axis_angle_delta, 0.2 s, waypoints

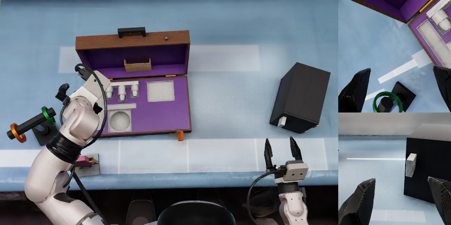R 249 -261 97, 100 6 -8, 6 -100 0, 59. L 365 270 133, 49 28 -83, -44 -74 -51, 76. Camera 98 33 940, 27 0 -96, 0 -100 0

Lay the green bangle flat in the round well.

right position: 0.0 0.0 0.0; rotation: 0.37 -0.92 -0.15 0.1; gripper: 6.0
left position: -1.4 2.4 0.2; rotation: 0.69 0.70 -0.18 11.5; gripper: 8.3
